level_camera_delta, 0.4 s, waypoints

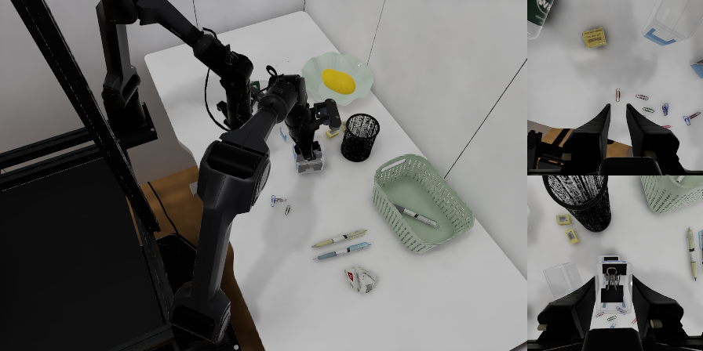R 107 781 589, 30 95 6, 12 2 -99, 47. L -62 824 655, 0 100 0, 74 0 -67, 24. Camera 883, -1 84 54, 100 1 0

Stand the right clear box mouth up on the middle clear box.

R501506498498501499494 L500500500500500500499
